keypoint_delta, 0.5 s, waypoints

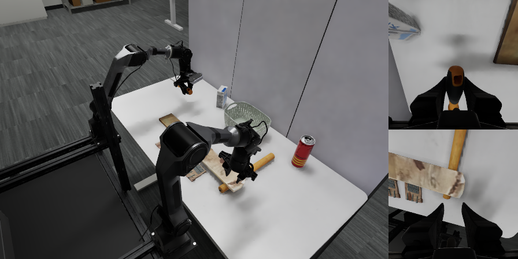R 147 728 561, -6 99 11, 76 12 -64, 37. L -33 748 1141, 6 100 3, -77 6 -63, 34. Camera 840, 0 67 74, 100 -1 0

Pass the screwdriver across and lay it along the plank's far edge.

R480473550476486515487495559 L502491472523497501472501495
